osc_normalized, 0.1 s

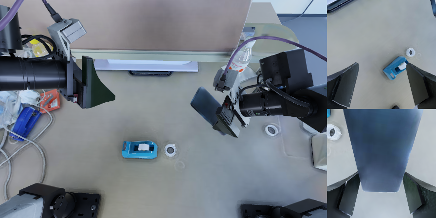R 269 -148 112, 26 63 -73, 91 -42 -4, 77. L 277 187 228, 52 -61 -60, -59 -76 27, 87. Camera 56 6 545, 47 5 -88, 6 -100 -2

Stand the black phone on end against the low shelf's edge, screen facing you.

[0.006, 0.094, 0.046, 0.151, -0.049, 0.081, -0.20, 0.003, -0.070, -0.015, -0.082, -0.078, -0.125, -1.00]
